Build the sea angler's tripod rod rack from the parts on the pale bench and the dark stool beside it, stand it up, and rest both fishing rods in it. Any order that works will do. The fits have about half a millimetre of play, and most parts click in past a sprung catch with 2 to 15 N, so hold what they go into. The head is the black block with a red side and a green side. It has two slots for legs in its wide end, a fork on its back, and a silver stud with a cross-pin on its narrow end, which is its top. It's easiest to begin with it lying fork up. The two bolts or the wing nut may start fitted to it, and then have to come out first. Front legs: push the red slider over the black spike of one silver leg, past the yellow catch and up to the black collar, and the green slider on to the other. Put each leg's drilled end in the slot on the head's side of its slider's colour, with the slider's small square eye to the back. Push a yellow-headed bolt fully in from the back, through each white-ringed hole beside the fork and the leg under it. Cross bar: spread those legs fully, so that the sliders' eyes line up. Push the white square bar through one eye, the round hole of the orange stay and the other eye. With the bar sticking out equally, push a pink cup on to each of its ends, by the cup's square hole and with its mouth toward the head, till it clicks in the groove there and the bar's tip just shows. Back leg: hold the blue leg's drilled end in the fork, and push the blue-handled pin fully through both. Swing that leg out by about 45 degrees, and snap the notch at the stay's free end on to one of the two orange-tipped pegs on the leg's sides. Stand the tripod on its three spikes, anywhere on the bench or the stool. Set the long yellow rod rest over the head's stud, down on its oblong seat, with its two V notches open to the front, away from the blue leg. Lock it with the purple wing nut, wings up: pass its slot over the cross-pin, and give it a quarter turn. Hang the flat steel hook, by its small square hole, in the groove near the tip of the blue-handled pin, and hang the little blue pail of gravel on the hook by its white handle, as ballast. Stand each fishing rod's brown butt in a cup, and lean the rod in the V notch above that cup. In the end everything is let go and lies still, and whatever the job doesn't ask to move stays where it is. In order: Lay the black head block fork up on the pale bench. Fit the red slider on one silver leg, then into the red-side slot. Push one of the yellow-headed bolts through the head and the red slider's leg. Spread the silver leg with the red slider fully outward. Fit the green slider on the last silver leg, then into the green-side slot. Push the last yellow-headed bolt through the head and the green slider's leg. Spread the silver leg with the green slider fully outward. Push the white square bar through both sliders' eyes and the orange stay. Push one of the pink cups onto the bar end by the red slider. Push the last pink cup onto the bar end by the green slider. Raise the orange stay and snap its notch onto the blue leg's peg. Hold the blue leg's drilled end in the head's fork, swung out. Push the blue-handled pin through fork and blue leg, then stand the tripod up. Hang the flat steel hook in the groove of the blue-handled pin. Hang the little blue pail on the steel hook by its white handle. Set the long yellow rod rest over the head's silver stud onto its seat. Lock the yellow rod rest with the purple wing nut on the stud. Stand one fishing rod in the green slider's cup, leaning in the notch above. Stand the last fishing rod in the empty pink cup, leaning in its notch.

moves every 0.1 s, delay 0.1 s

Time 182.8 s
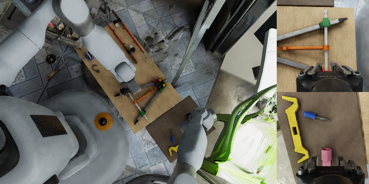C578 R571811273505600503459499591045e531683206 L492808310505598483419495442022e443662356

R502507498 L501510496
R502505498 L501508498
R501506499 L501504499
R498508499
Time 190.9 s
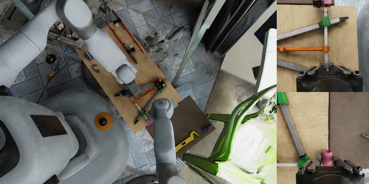C578 R522812277491599494558500419029e527694202 L492812309505598483419494442008e444665355

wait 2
R500499502
R499498505499501500490
R499498504
R501499502e502495505
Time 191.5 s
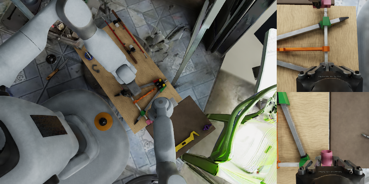C578 R521812278490599493558500419029e527694203 L492812309505598483419494442008e444665355

Re503495502
R502500499
hold
hold
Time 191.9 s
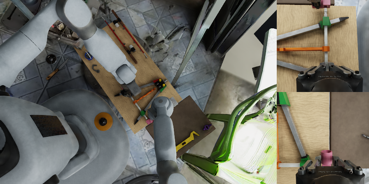C578 R522811278490599493558500418029e527693205 L492812309505598483419494442008e444665355

hold
R498500503
R497501505500500501490
R496500506
R496500505e503494508
R496500505e503492508
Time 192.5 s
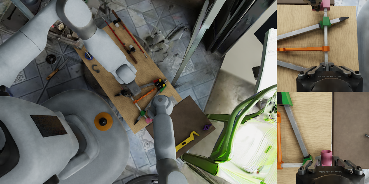C578 R520812280489599493557500418029e527693206 L492812309505598483419494442008e444665355

R497499505500499500490
R496499506
R496499507
R497499505
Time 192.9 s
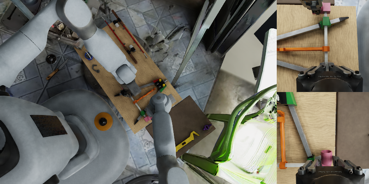C578 R519812282490599493558500419029e528692209 L492812309505598483419494442008e444665355

R496499506
R495499507e502495507
R494499508e502494508
R497499505
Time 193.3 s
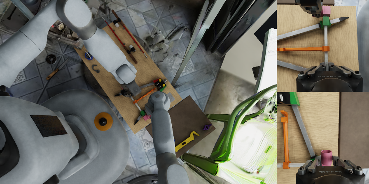C578 R517812284490599493558500418029e528691211 L492812309505598483419494442008e444665355

R498499503
R499499502
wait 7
R499499501501500500514 L500500500500500500514
R500499501500500500512 L500500500500500500512
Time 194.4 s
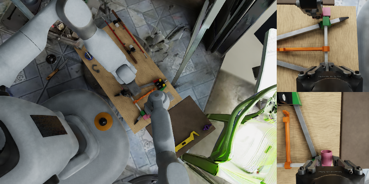C578 R517812285489599493558501418029e528691212 L492812309505598483419494442009e444665355

R501500499500500500510 L500500500500500500509
R502502497
R503490498 L499489503
R504478499501500501500 L498478506498500500500
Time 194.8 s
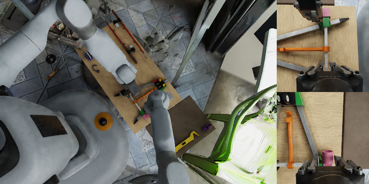C578 R516810285489599493558501418039e529690211 L492811309505598483418494443018e442663356

R506474508507501503500 L499478516493501497522
R506476513512503504500 L499483525489502494522
R506484515514504505500 L494489533487501494515
R505490516515504506500 L496491534486501493500
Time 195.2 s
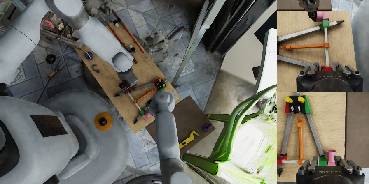C578 R518800292483598510555518418039e530687204 L491803316511594468416491447039e433660363

R505500512514503506500 L492497537488501491500
R505507509513503506500 L487502538490500491500
R505509504508503504500e500499491 L486504528493499494500e469515512
R506510502507503503500e501497495 L487506527494499494500e471516510
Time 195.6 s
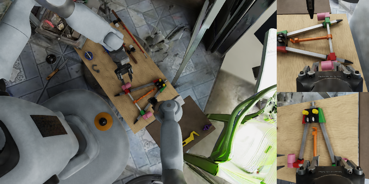C578 R519800299475592530549538422039e530688197 L487802330521586454414493449039e420662369

R506510505509502503500 L487506527493500491500
R508512503508503504500 L483509534494499492500
R505515504508503505500 L481510533496499493500
R504515509509503505500 L482510533499499494500
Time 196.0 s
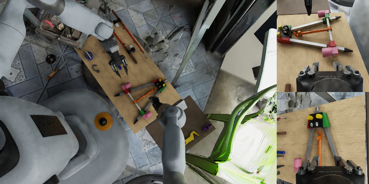C578 R520801305471585544545553428039e529689197 L482804340531578445413500451039e410669372

R502515509508503505500e498505506 L482510532499499495500
R500515511508503505500e499505511 L483509532498498495500e476520501
R501516511508503505500 L482509533498497496500e474523500
R502516510507503505500 L485508531498496496500
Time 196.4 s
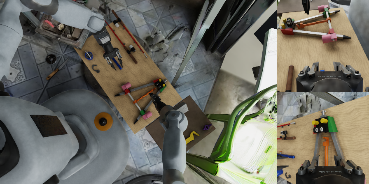C578 R520804312466575557537567435039e528692199 L474808352537574444414504449039e403675372

R500514503504502503500 L491505520499498497500
R501509498e501498507 L492504517498497500500
R501505496e504492507 L494502516496496501500
R502505494 L493503517497496500500e489518496
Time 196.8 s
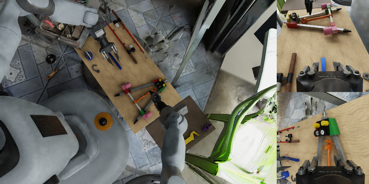C578 R520807314465571561533571437039e527694202 L471809359540571442416503446039e399681371

R502504496 L495503513497497500500e487518496
R501504496 L496502511497497500500
R501503496e503493505 L499501510498497500500
R501503496e504491507 L498501508
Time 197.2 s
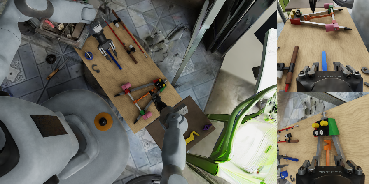C578 R520807314465571562533571437039e528693203 L469810363542569441418501443039e396686370

R501504495 L497501507498498500500
R500504496 L498501507e493513496
R500503497 L497502507499499500500e492513496
R500503497 L501499505
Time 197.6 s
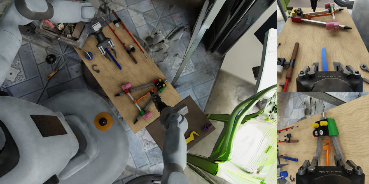C578 R520807313465571561534570437039e529691205 L467810365542568440419499442039e395689369

R500503497e502496504 L501499503
R500503497e502496504
R501502497
R501501498
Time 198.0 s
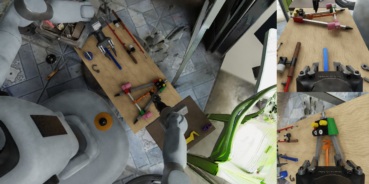C578 R520808313465571561534570437039e529690205 L467810366543567440419500441039e395690368

R501502498
R500502498
R500502497
R500502497
R500502497
R500502497
R500502497
R501502497
R501502498
R500501499
R500501499
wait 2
R498506502499500500481 L503505496500499500489
R496511505499500500481 L505509493499499500488
